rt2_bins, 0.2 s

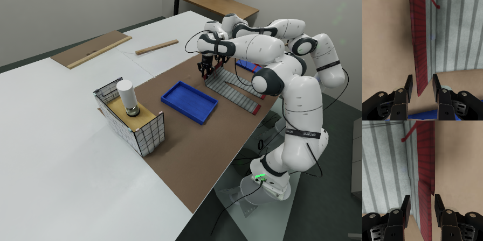R 679 -89 52, -16 -1 -99, 99 3 -16, 35. L 667 152 64, -15 0 -99, -99 -5 15, 35. Camera 264 981 717, 32 -49 -81, -74 -66 11

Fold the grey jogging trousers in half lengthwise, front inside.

0 128 128 128 128 128 128 152 128 128 128 128 128 128 152
